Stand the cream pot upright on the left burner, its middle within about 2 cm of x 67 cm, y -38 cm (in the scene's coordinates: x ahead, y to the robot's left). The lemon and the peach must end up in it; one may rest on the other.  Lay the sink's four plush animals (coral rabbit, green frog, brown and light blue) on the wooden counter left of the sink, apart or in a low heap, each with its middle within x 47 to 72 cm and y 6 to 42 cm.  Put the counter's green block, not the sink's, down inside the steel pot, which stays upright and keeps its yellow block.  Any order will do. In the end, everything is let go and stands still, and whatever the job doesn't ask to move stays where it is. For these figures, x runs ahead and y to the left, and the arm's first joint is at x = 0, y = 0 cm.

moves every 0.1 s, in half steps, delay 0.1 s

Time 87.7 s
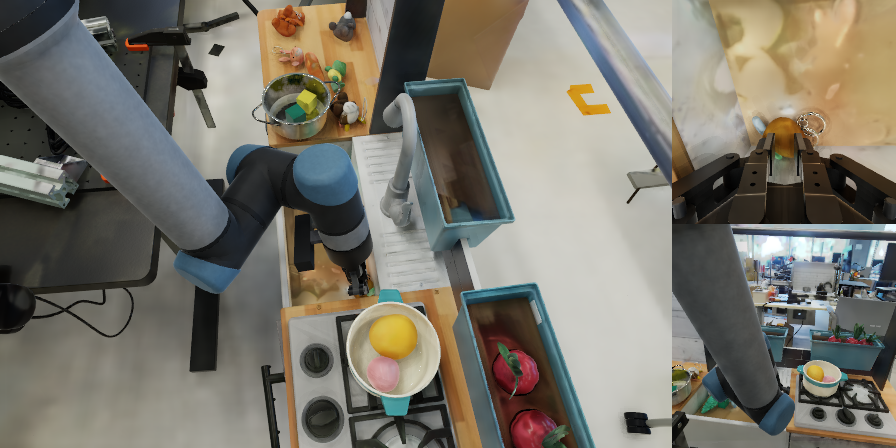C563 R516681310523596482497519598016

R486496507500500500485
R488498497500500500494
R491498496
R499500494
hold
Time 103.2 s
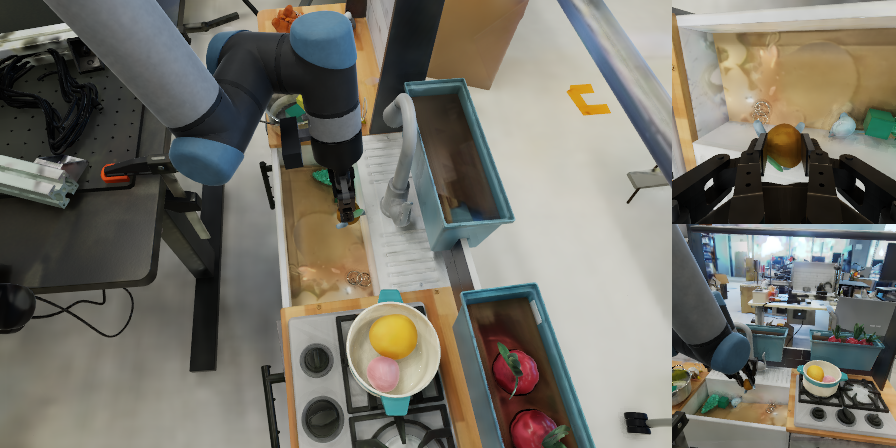C563 R504649343513595472488529595029

R428394631
R419392635
R459452560
R488490516
hold
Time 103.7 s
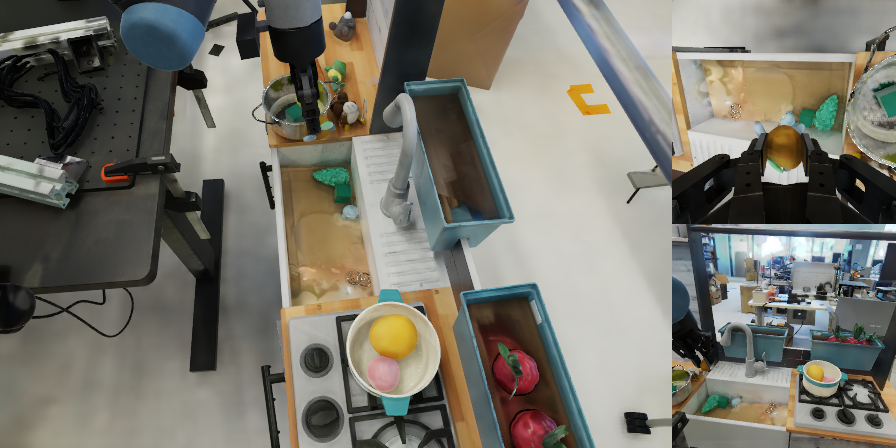C563 R494633362513595472488529595029

R500504502
R500504502
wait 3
R514506520
R552516576
R593526654
R612536722
R598540753
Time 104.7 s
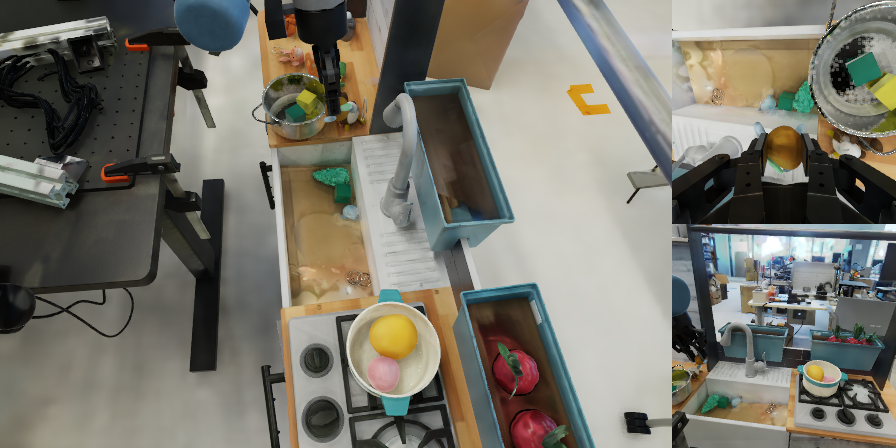C563 R507637385513595473488529595029

R569538738
R536526671
R512514581
R502506519
hold
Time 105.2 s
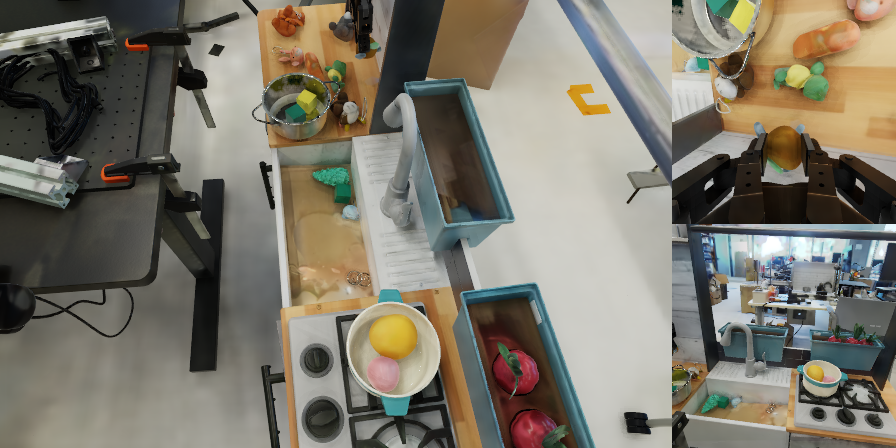C563 R516642418513595473488529595029

hold
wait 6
R502530500
R500588500
R500614502
R498576501
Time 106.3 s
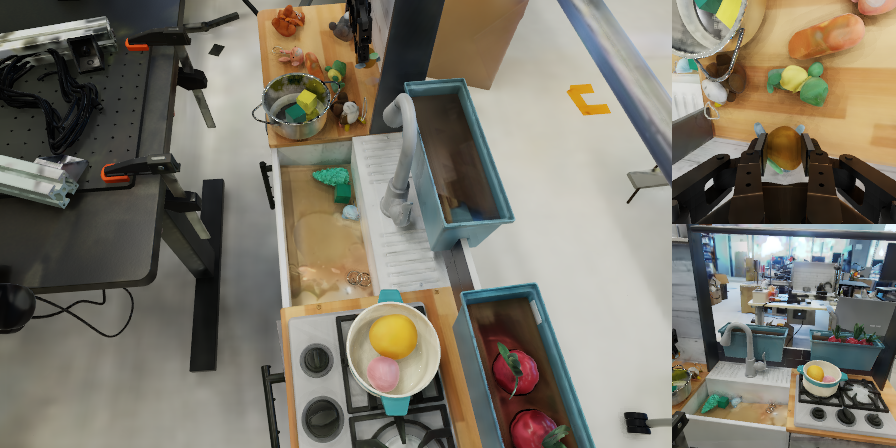C563 R516655418512595472488529595029

R500522500
hold
hold
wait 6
R501500502500500498521
R502502500500500498521
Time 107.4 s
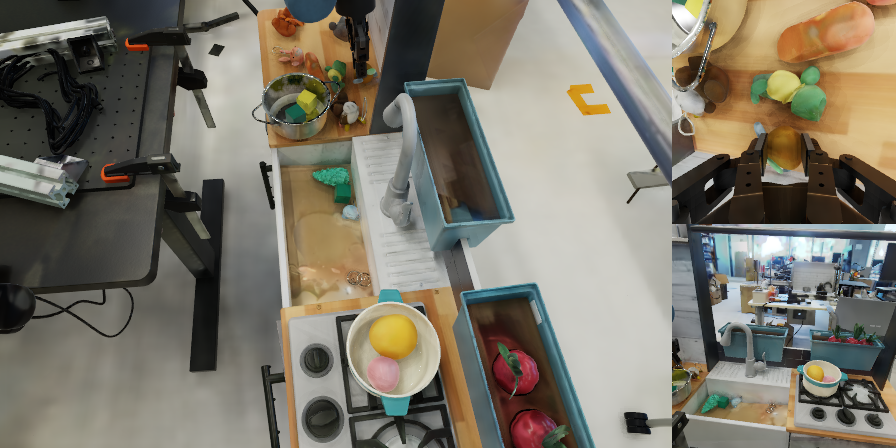C563 R516658418512595472488529595029

R500502500500500498521
R498502500500500500514
R497492503
R497480505
R496472509
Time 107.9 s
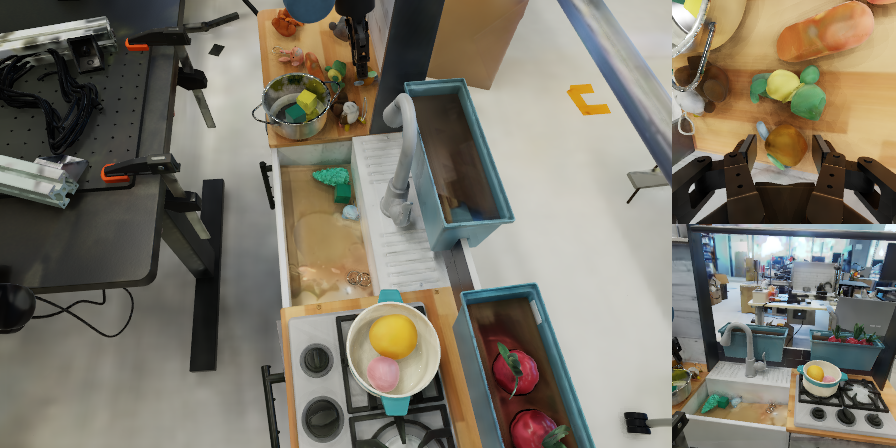C563 R516656418513595473488529595050

R496470509
R495470511
R496470509
R496480507
R497490503
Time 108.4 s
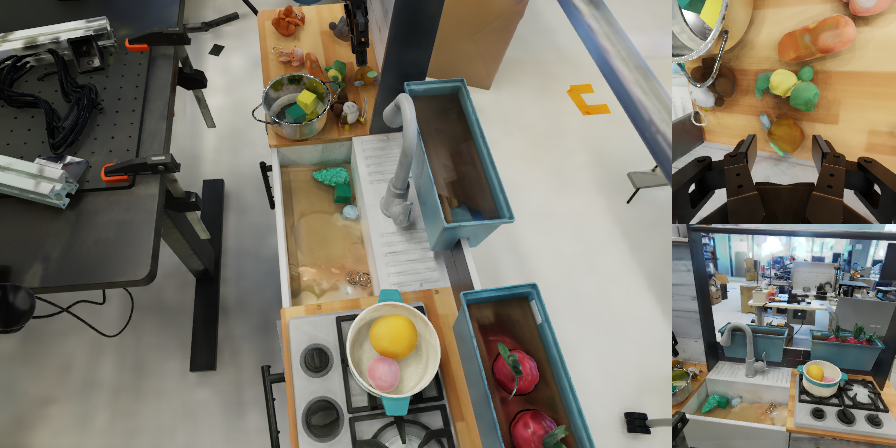C563 R515650420513595473488529595050

hold
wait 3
R496490481
R484468428505500503500
R464438366511500505500
R441418324518500504500
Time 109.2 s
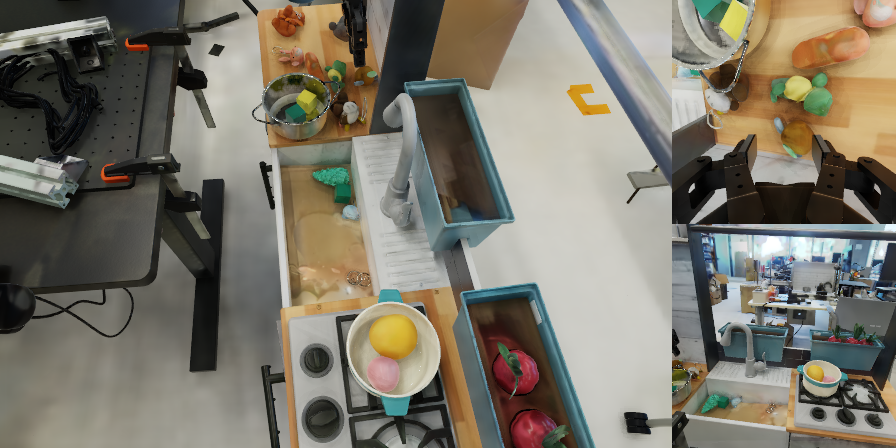C563 R512645410511596475487526596050

R424414320518500500500
R419428347515500497500
R440452399511500498500
R472478454
R495494488
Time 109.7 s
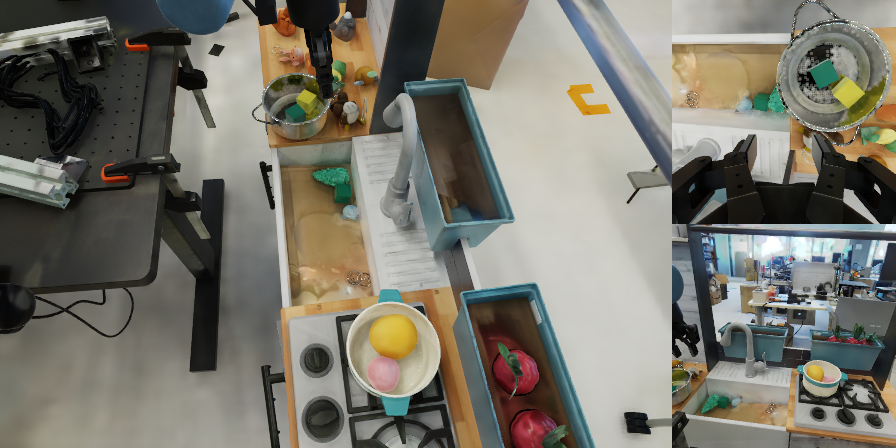C563 R498631380512598485487516598050

hold
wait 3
R512518484
R536566445506500501500
R560628393514500503500
R566680351519500505500
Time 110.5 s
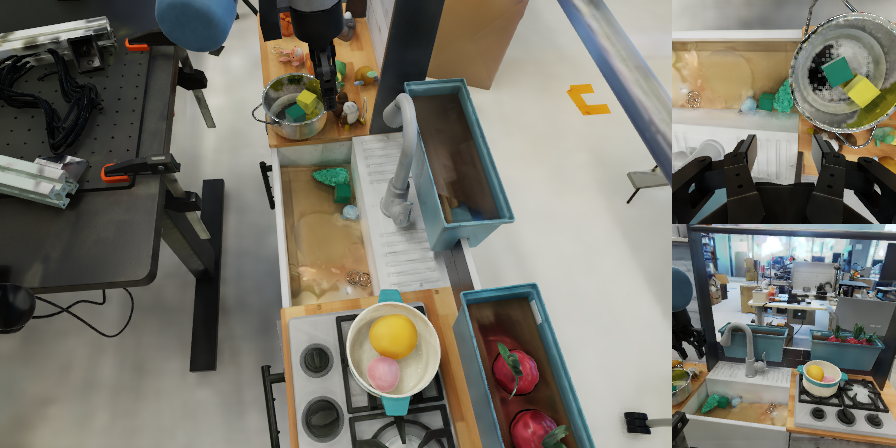C563 R503640372511599489487513598050

R553700336522500503500
R529686351518500500500
R510632396515500499500
R499566451506500499500
R497522487
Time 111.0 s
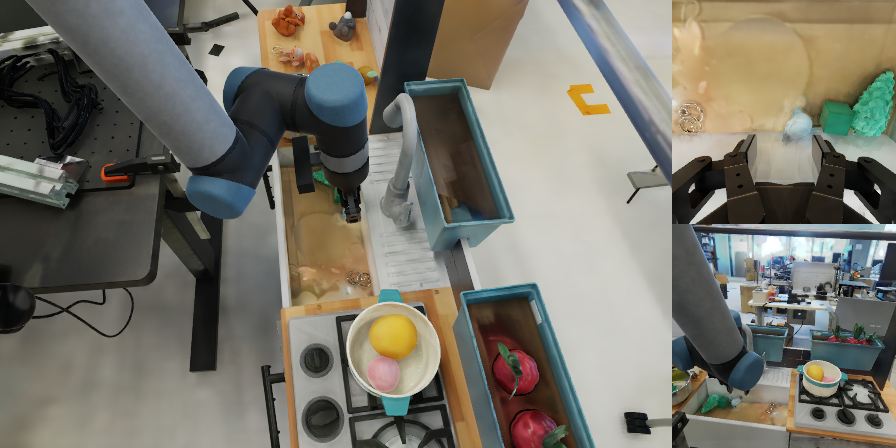C563 R510674344511599501487500599050

R498508500
R498508501
R496508501
R496506501
R498504501
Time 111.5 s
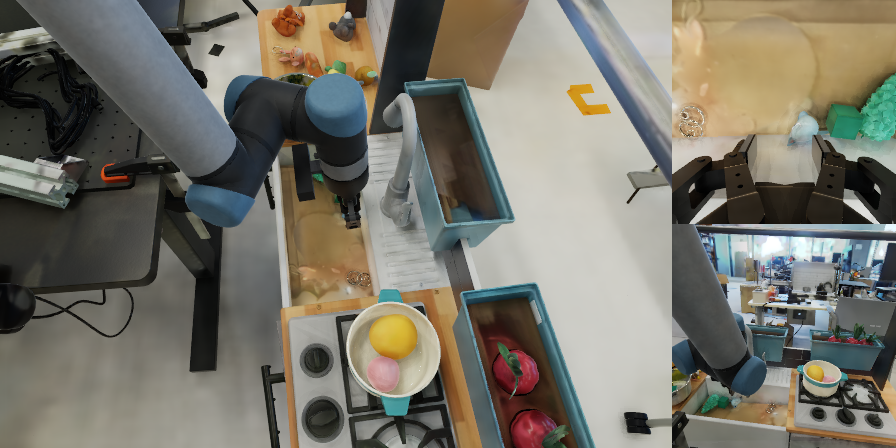C563 R510674344511599501487500599050

hold
hold
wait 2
R502512500
R503524503501500496500
R503524503
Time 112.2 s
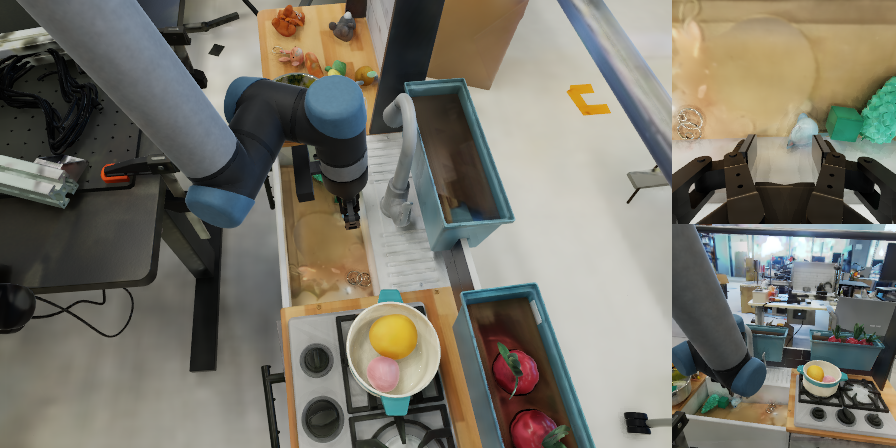C563 R510677344511599501487500599050

R503522503
R504524501500500498500
R504522501
R504518501
R502514500
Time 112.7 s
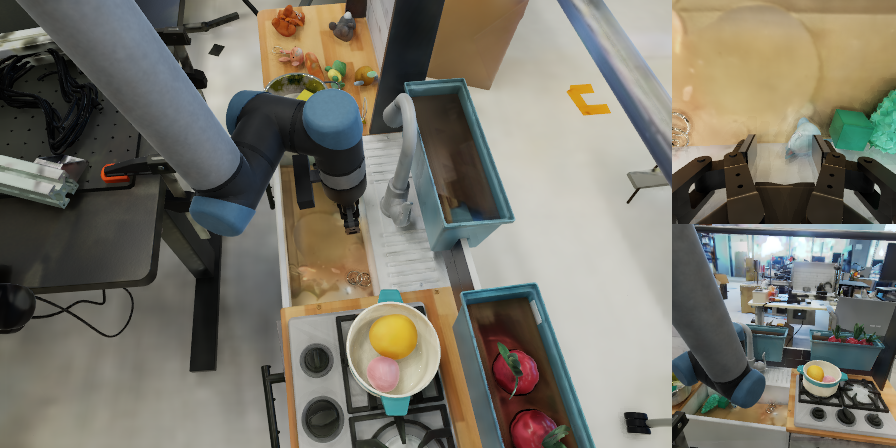C563 R511681345513599502487500599050

R503514497
R502512492
R502506484
R501504478
R500500475
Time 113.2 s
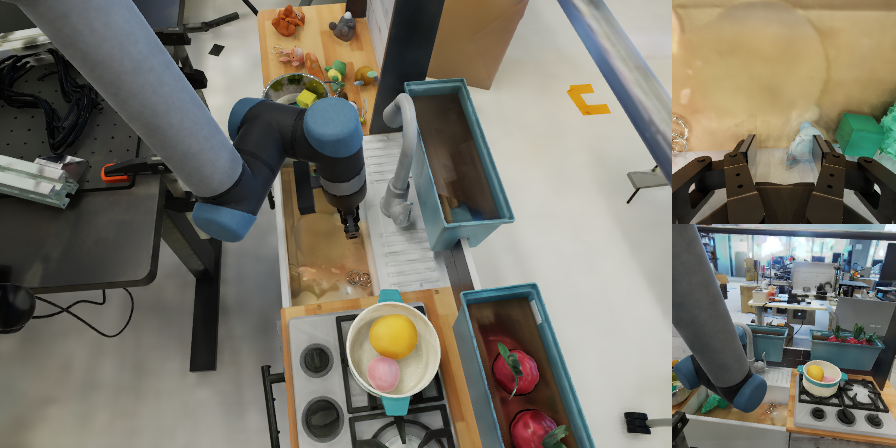C563 R511684343513599502487500599050

R500500475
R498498475
R498498475
R498498475
R500496475
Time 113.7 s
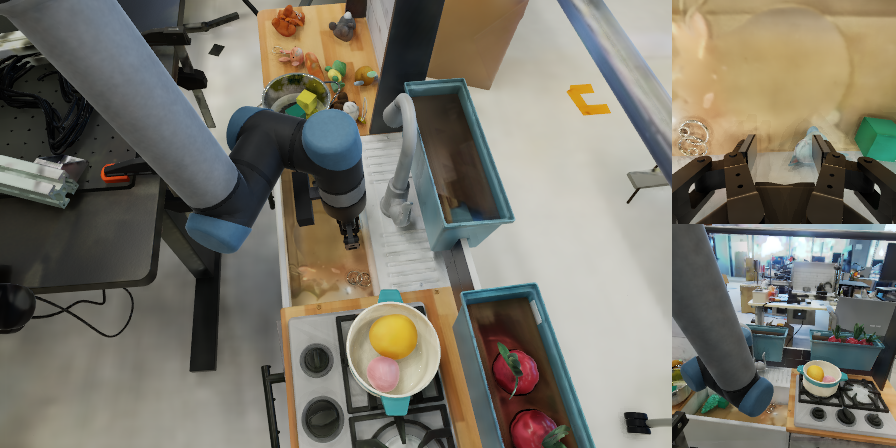C563 R510684338513599502487500599050

R499490477
R499486479
R498476491
R500470500
R499472512
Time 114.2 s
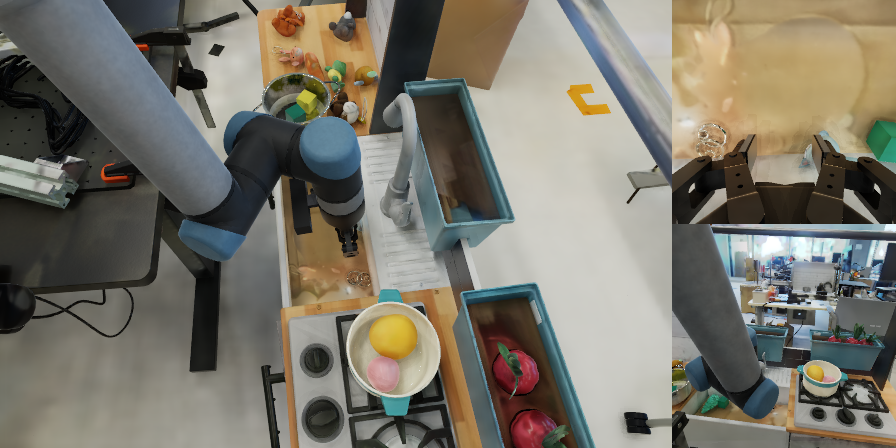C563 R510682335513599502487500599050

R501478515
R502484517
R503484513
R503486513
R501486513
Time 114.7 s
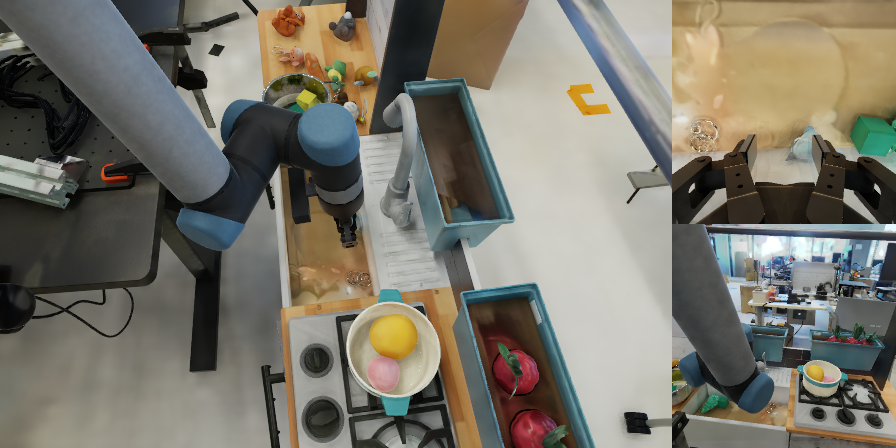C563 R509680338512599502487499599050

R504486511
R504486509
R504486509
R504486509
R504486507
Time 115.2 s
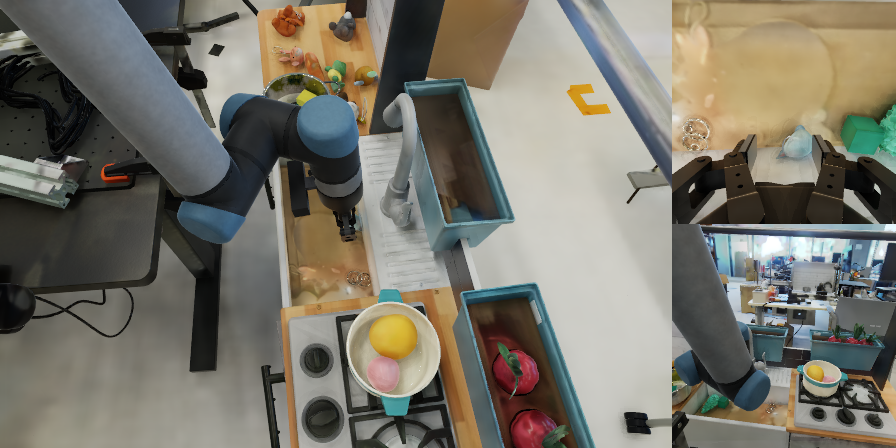C563 R509679341512599502487499599050

R505488505
R503488505
R503488505
R503488505
R503488505
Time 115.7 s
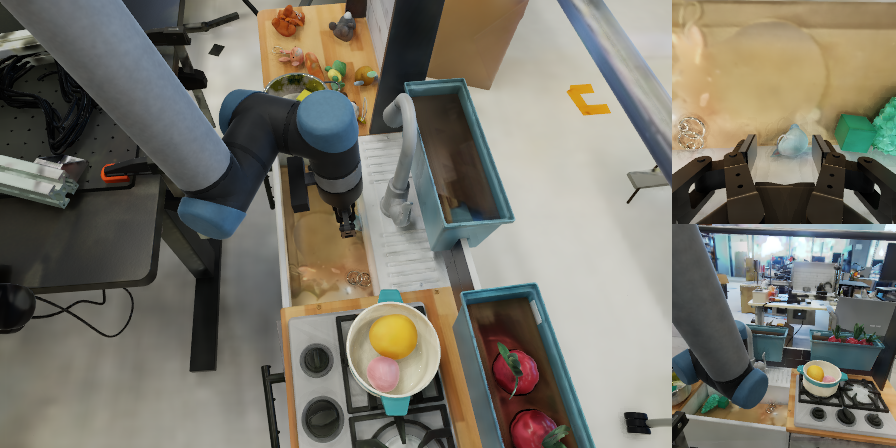C563 R509678342512599502487499599050

R503488505
R505488505
R505488503
R505488503
R503488503
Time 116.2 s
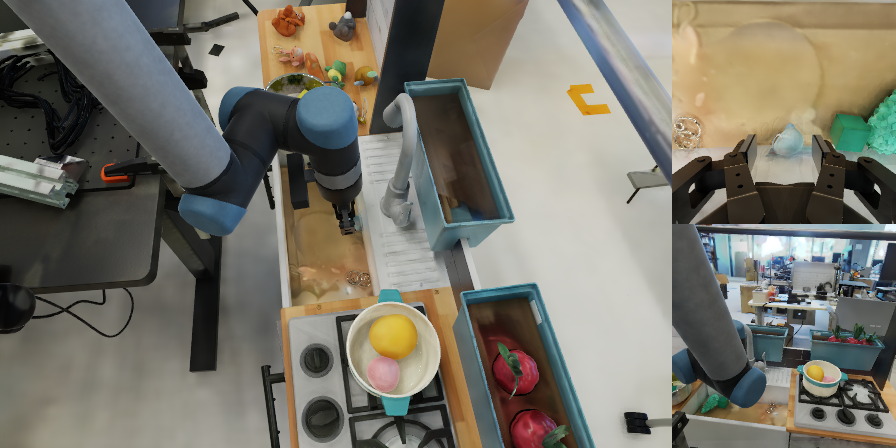C563 R509678343512599502487499599050

R503488505
R503488505
R505488503
R506490501
R504490501
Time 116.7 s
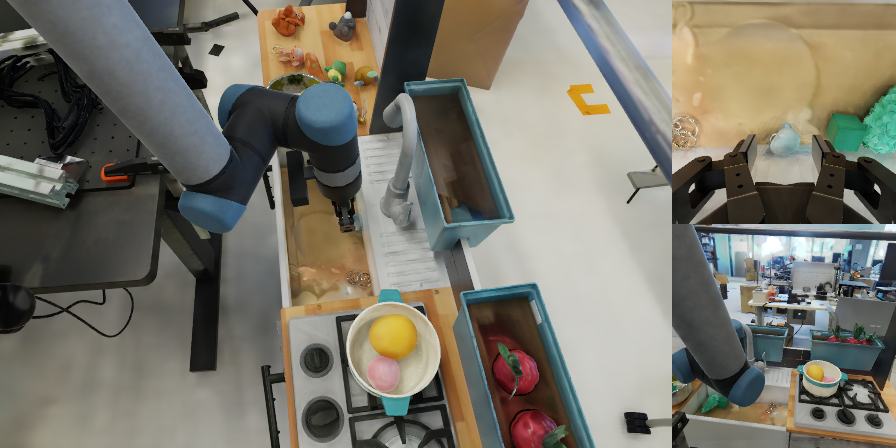C563 R508678344512599502487499599050

R504490499
R504492499
R504496499
hold
hold
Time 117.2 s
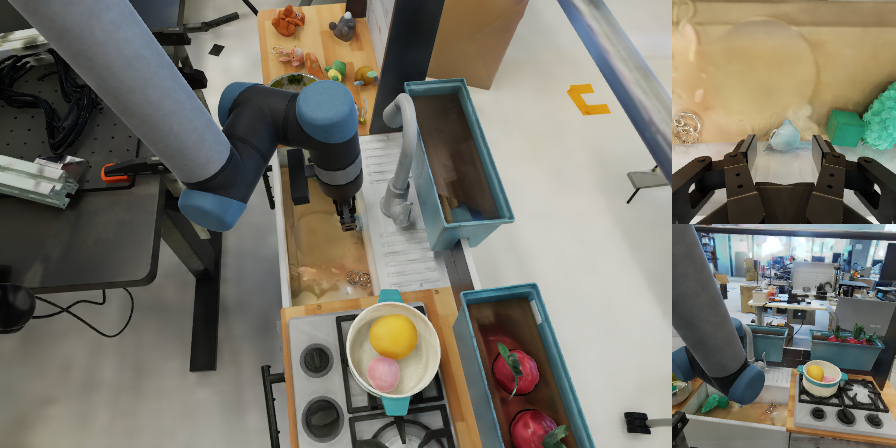C563 R509676344513599502487500599050

hold
R503510503497500493500
R507520506493500488500
R506532508493500488500
R504536507494500492500
R499528504
R500528502
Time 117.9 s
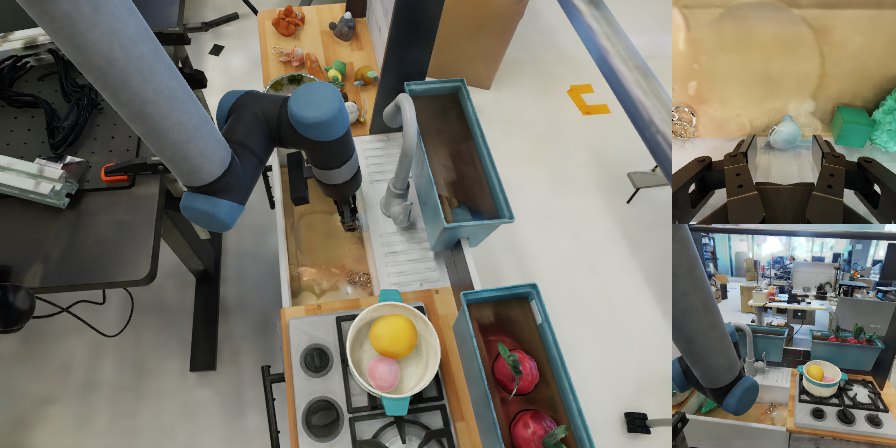C563 R511681345521598497487505599050

R500528502
R500530502
R498524501
R498522501
R498522501
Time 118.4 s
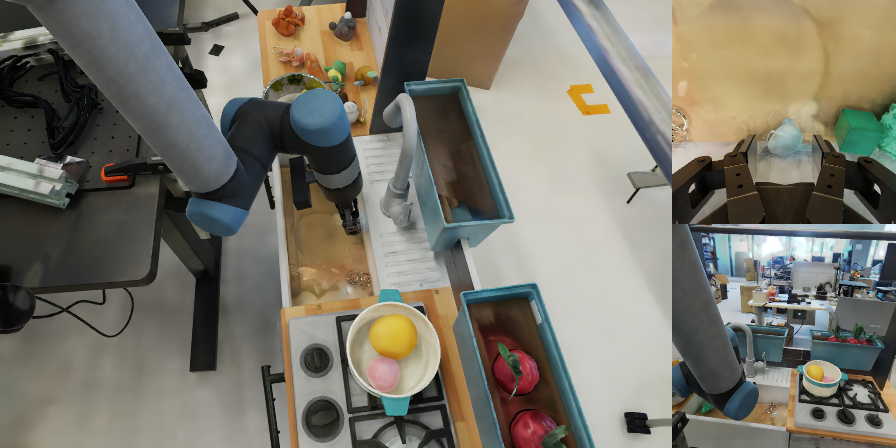C563 R512684345521598497487505599050

R496520501
R496516501500500502460
R496514501500500502460
R496512501501500502460
R493512503502500500467
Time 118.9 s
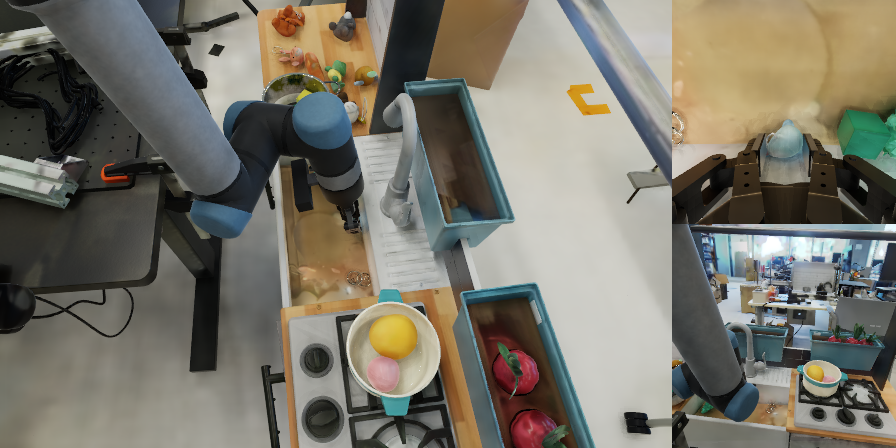C563 R513685345521598497487506599020

R493512503502500500481
R494510501500500500481
R494508501500500502481
R496506499
R492496500
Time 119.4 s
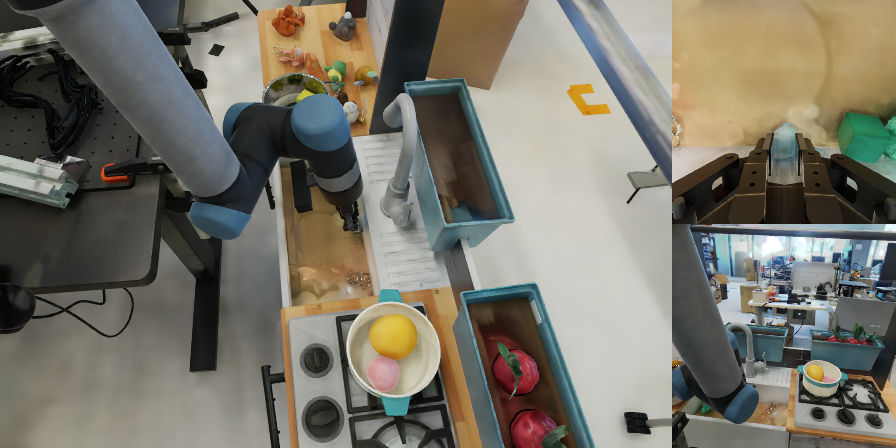C563 R512686345521598497487506599019

R488486499
R484478500
R488474497
R488472497
R491470496
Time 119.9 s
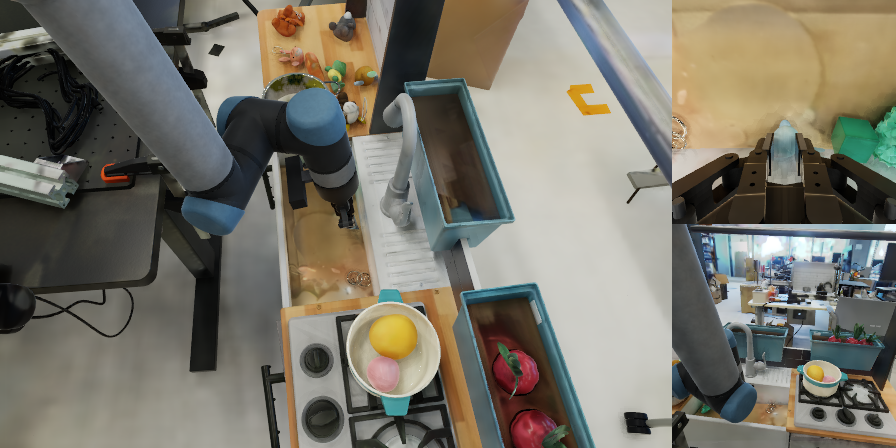C563 R509683345520598497487505599019

R495478497
R501486496
R503492497
R503492497
R502494499
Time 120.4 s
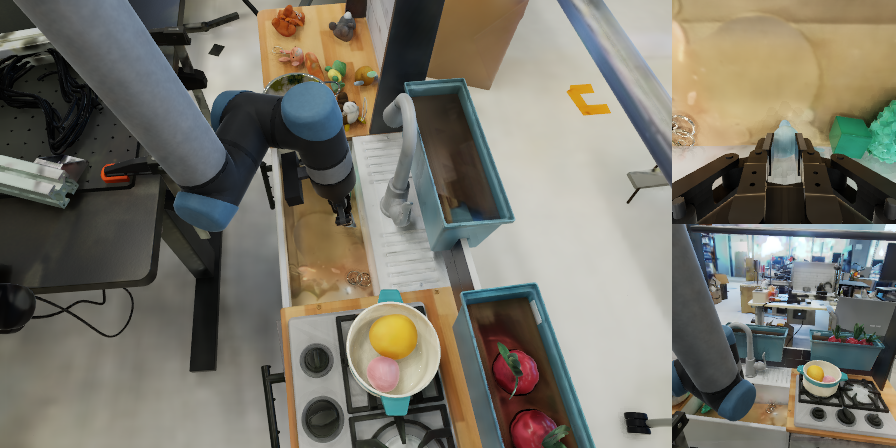C563 R509680345520598497487505599019

hold
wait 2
R501486506
R498446524
R492394550
R482350574
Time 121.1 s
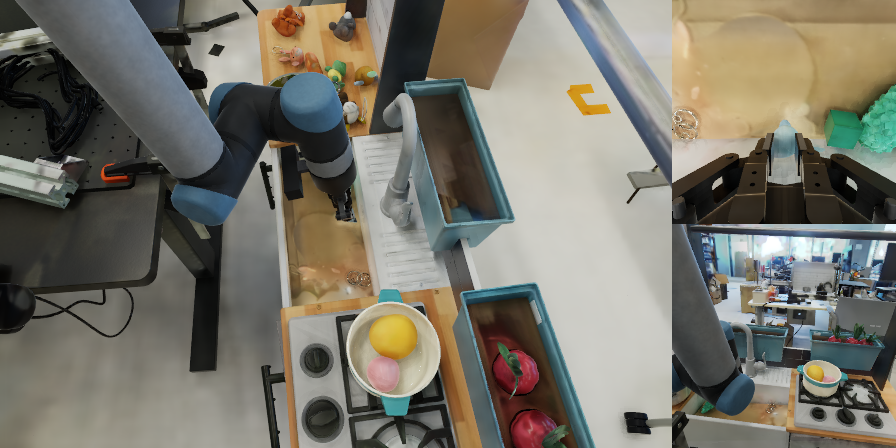C563 R508672348520598497487505599018

R469330589
R453330594
R444346588
R444378573
R460422548
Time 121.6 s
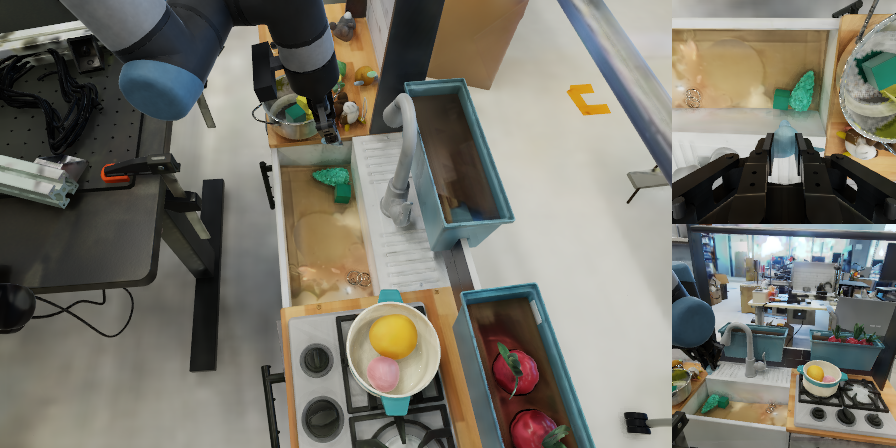C563 R498636367520598497487505599018

R480468524
R494494507
hold
hold
hold
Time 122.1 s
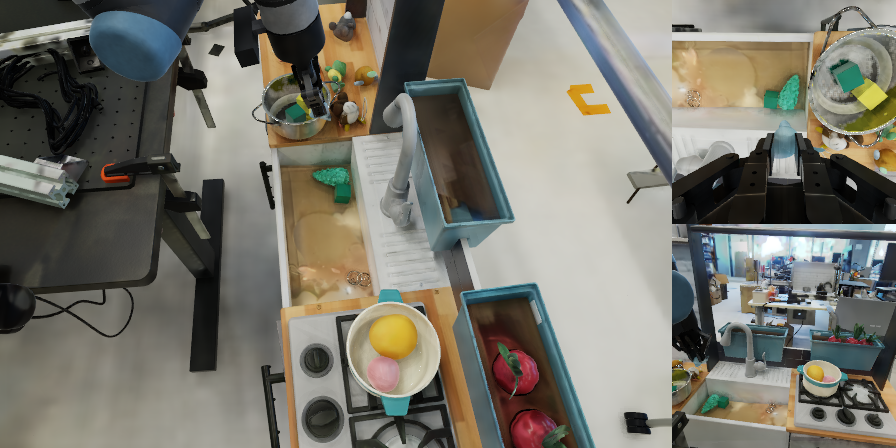C563 R496631370520598497487505599016

R500502502500500500484
R500502502500500500486
R500502502500500500486
R506508526502500500486
R523520594
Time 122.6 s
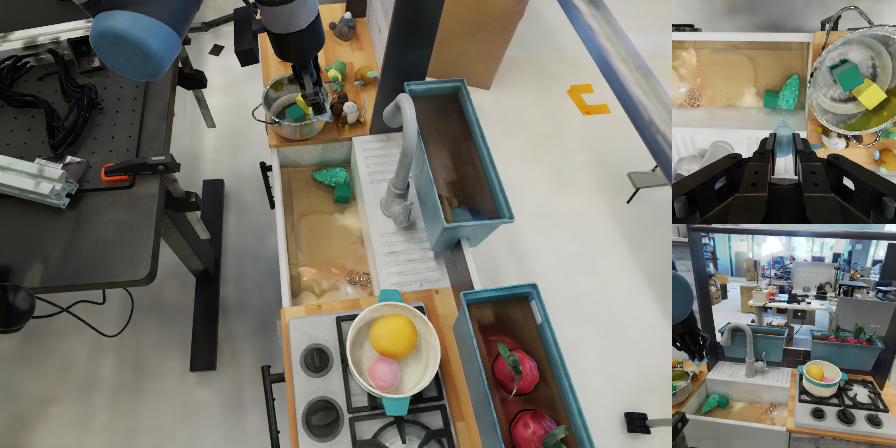C563 R496632371520598497487505599014

R537536683
R533552759500500502488
R510560786
R489556763
R500500500
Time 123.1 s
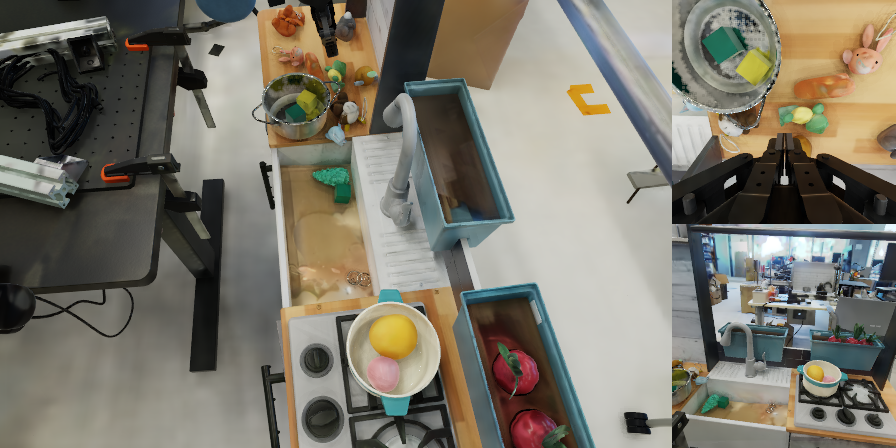C563 R501642423520598498487505599001

R500500500
R502496476
R499514576
hold
hold
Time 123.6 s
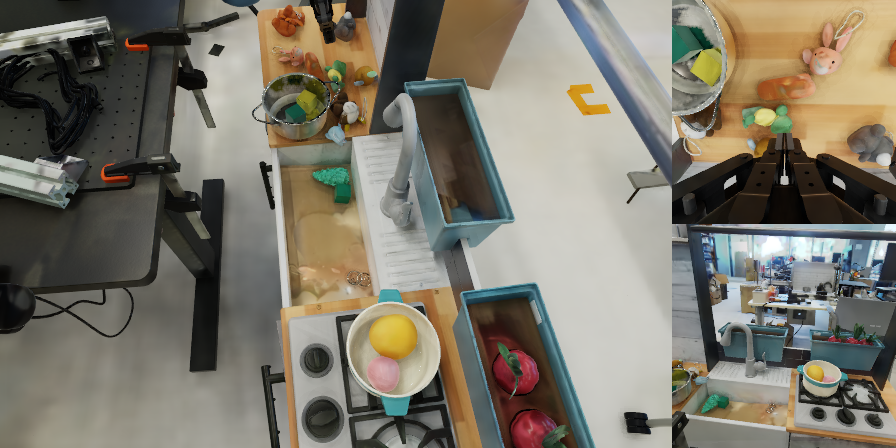C563 R500642423520598498487505599001

hold
R502500500500500500537
R502500500500500500537
R500500500500500500536
R500500500500500500524
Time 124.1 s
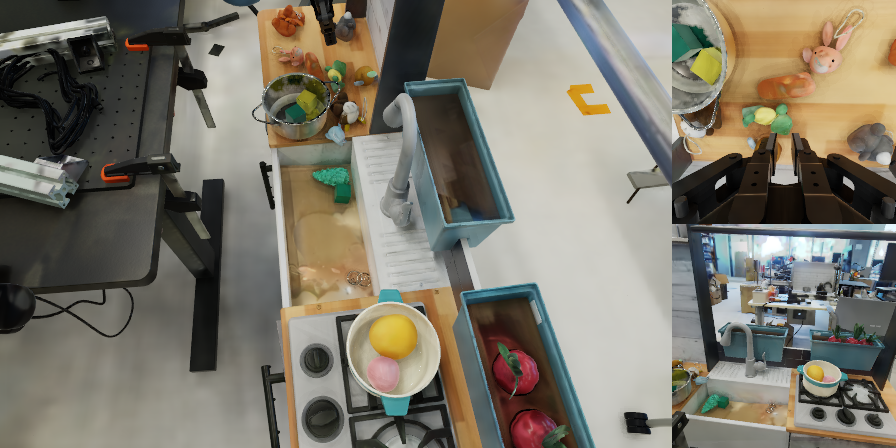C563 R501642423520598498487505599026

R500500500500500500512
hold
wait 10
R504500476505508503500
R513498419515526514500
R517490350528548527500
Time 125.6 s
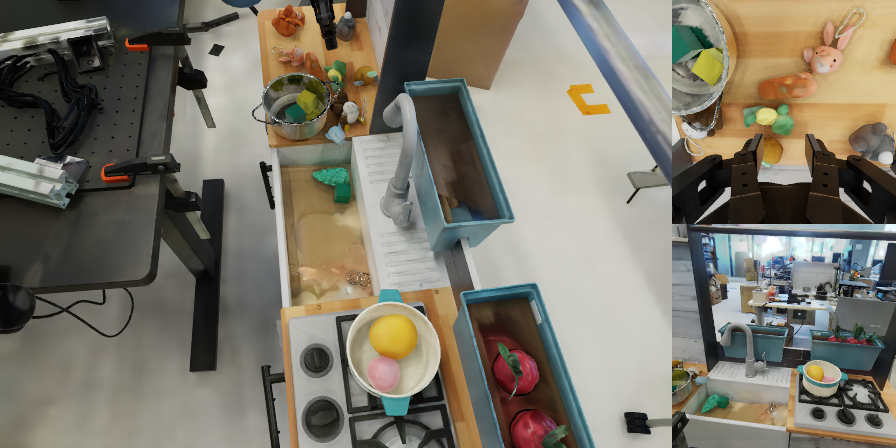C563 R501642418517599500492502600038

R516478311539564534500
R508468317540566532500
R504472369530548521500
R503482437514524510500
R502490484504506501500
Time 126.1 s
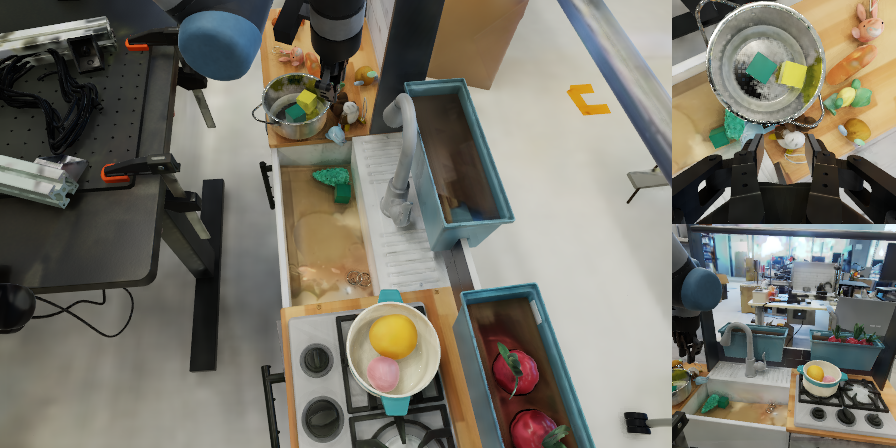C563 R503638385500598521534480592038

R502492499
R502494499
R502496499
R502496500
R502496500
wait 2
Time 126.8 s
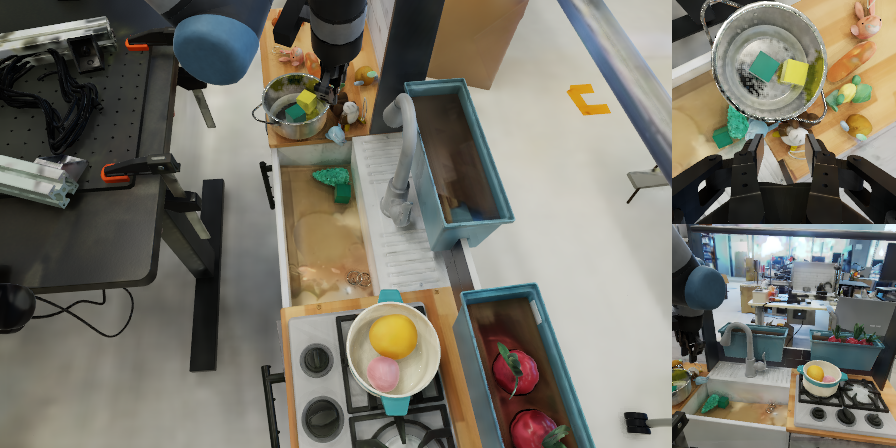C563 R503637385500598521534480592038

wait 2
R503524480507510506500
R505570444519530515500
R504590429524540520500
R499564452515526514500
R497524485505508505500
R496508501
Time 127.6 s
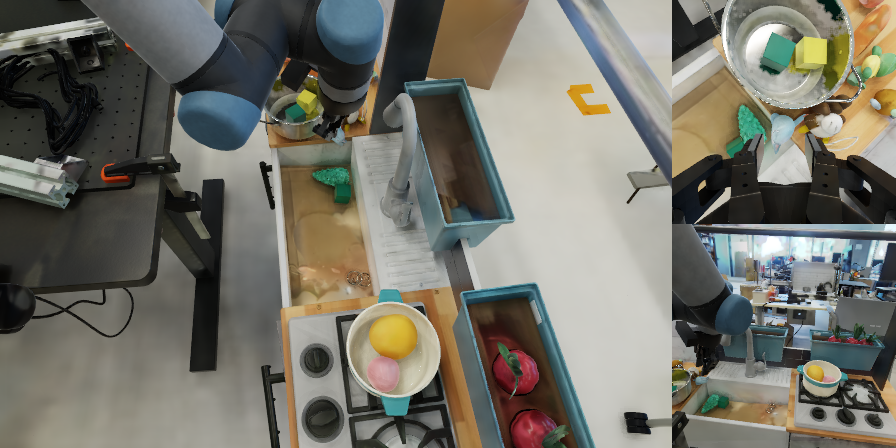C563 R504648375497595532551474582038

R496506501
R496508501
R496508501
R498506501
hold
hold
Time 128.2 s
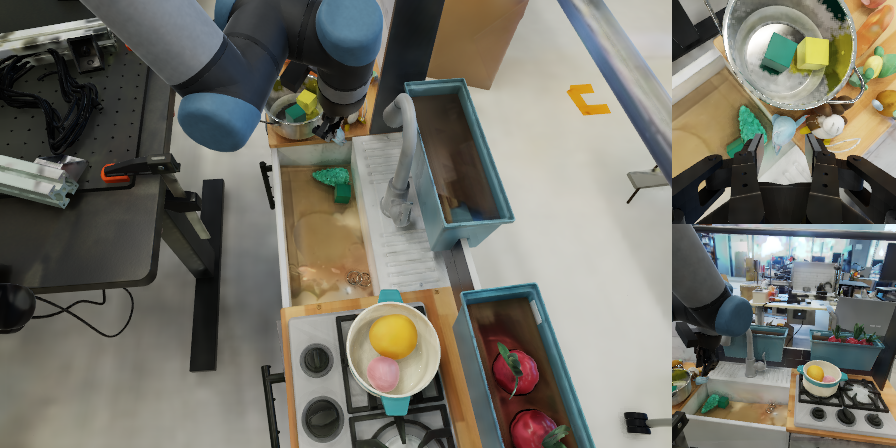C563 R504649375497595532551474582038

R499514504501502502500
R501524506
R501524506
R501524506499500504500
R502526509
R502524509
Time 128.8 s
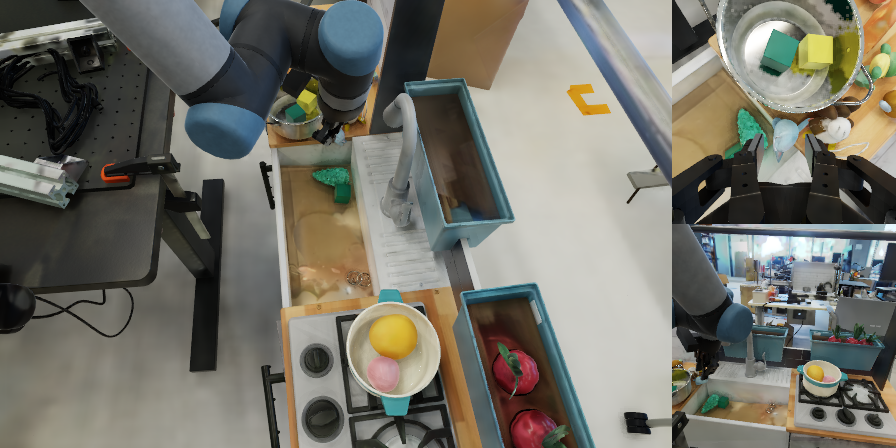C563 R504654377494594532553475581038

R500522508
R500522508
R500524508
R500520508
R500520508
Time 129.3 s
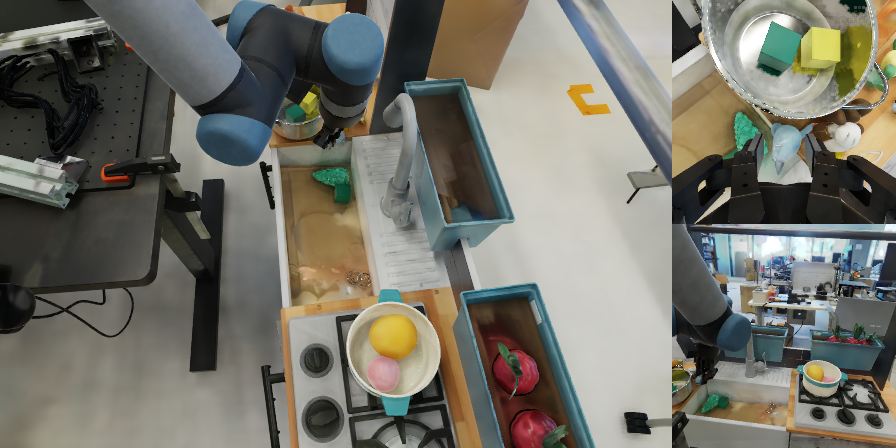C563 R503659378494594532553476581038

R500518508
R500516508
R501508504
R501504502
R504500501500500500462
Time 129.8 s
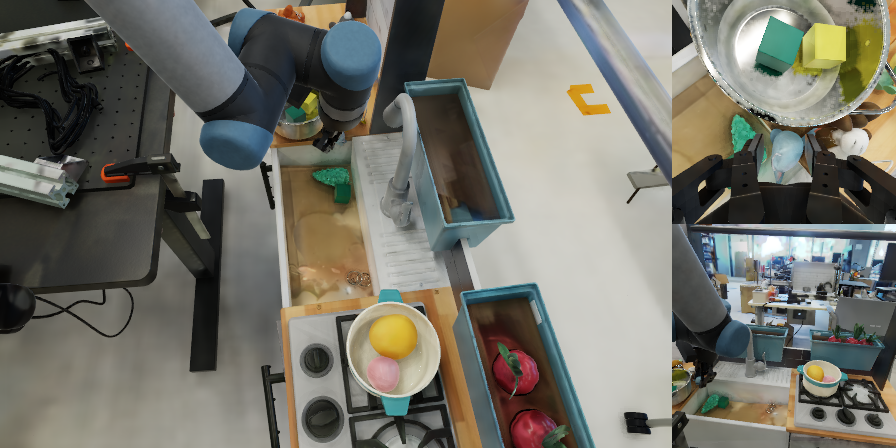C563 R503662379494594532553476581038

R501500502500500500462
R501500502500500500464
R500500502500500500478
R500500500500500500483
R500500500500500502483
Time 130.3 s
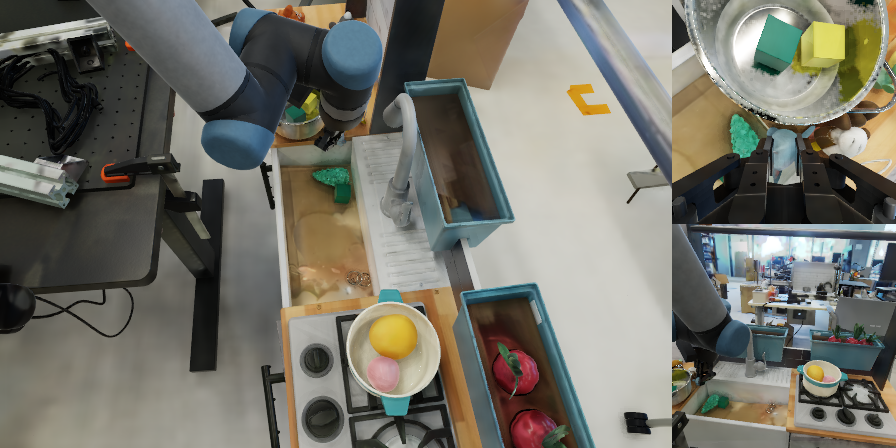C563 R503662379494594532553476581017

R500500500500500502483
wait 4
R499490496
R500480492
R502472490
R505468489
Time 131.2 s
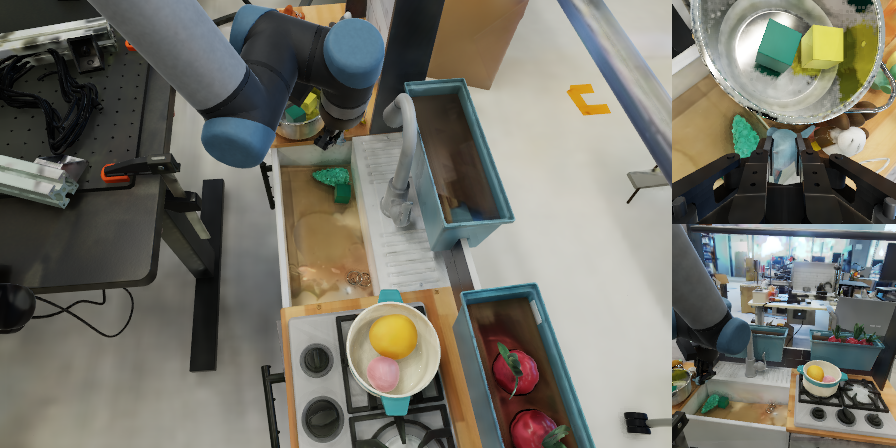C563 R503660379493594532553476581017

R505466489
R505464487
R504474491
R504484493
R503492497
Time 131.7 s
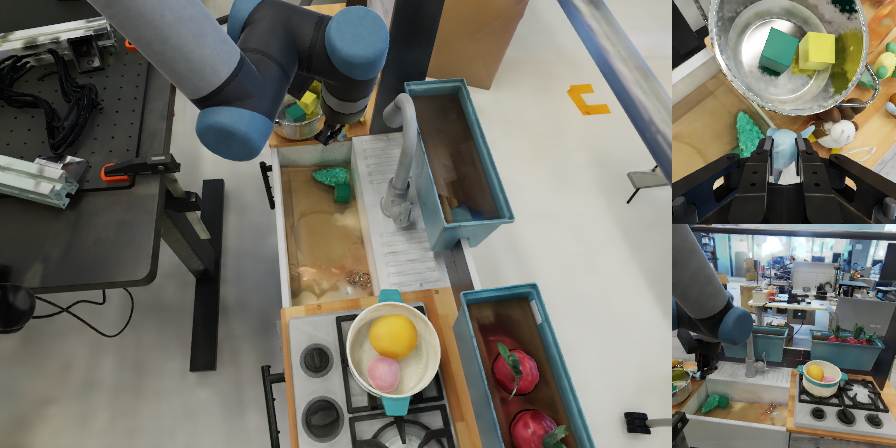C563 R503655377493594532553476581017

R503492497
R502494499
R500496498
hold
hold
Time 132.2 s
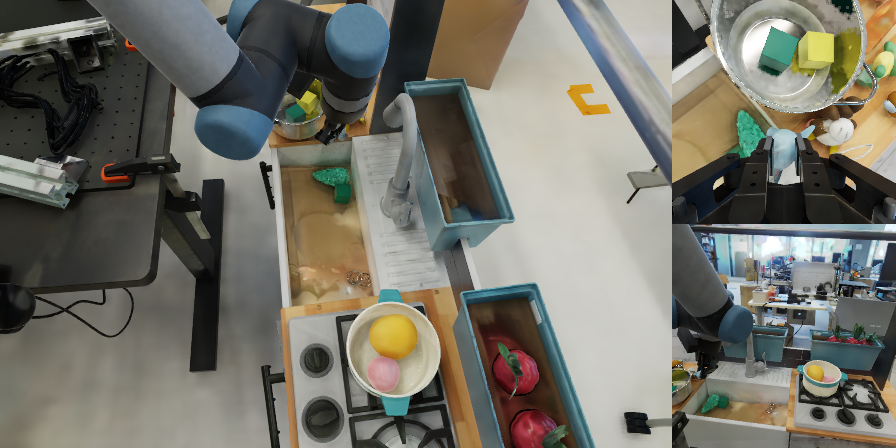C563 R504654377493594532553476581017

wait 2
R500478498
R499426498494500499490
R491364496488500497490
R479328495484500496490
R470334497486500497490
R473382500490500498490
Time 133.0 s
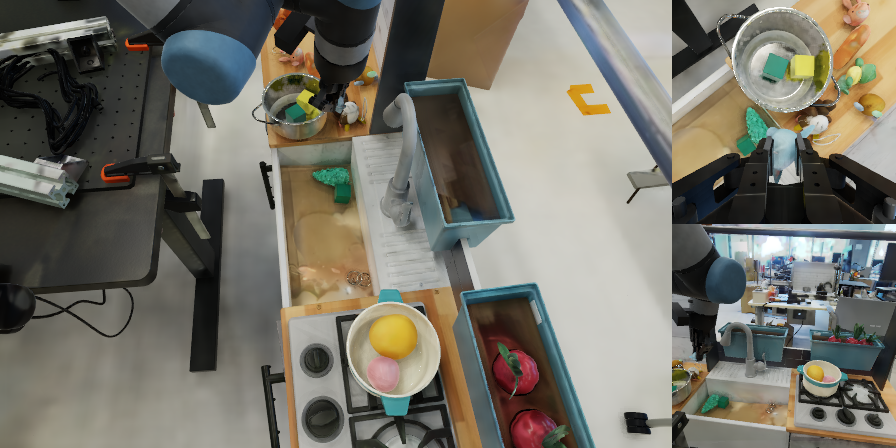C563 R501627375495597525553482583017

R485444503
R495488503
R499502504
R499502504
hold
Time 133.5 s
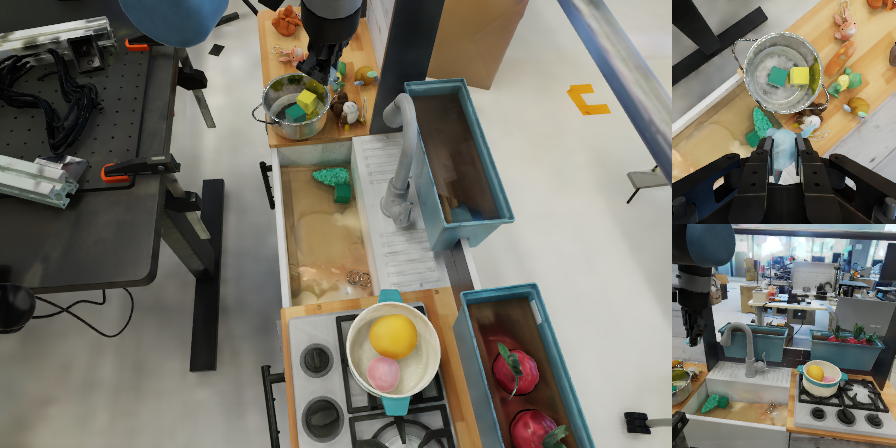C563 R499620375496597522553483583017

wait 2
R502508519498500501490
R504528569493500503490
R507552637485500503490
R500576699479498501490
R485588737476498498490
